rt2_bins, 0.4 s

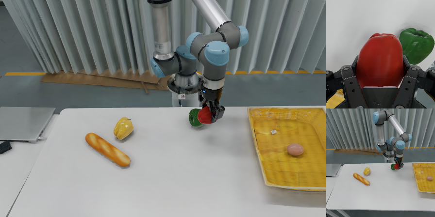R 359 323 133, 1 -1 -100, -49 -87 0, 65. Camera 969 579 824, -55 -45 -70, -58 81 -6

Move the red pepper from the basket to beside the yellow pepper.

0 185 63 124 127 129 178 183
